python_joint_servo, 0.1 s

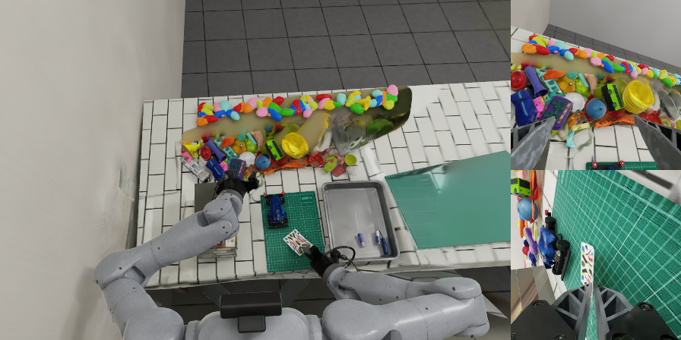R joints -46 -14 -26 -114 151 -22 21, 280 -184 36, 65 46 -60, -49 -35 -80, 1. L joints 47 -54 -26 -115 -97 8 66, 498 18 229, 79 -21 -57, -1 -94 33, 77. Camera 27 -12 1278, 42 -1 -91, -5 -100 -1
right.servo_j([-0.804, -0.242, -0.461, -1.996, 2.628, -0.381, 0.366])
right.gripper.move(0.001)
left.servo_j([0.819, -0.945, -0.455, -2.007, -1.689, 0.135, 1.154])
left.gripper.move(0.077)

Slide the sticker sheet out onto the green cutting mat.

right.servo_j([-0.809, -0.255, -0.465, -1.992, 2.638, -0.399, 0.350])
right.gripper.move(0.000)
left.gripper.move(0.078)
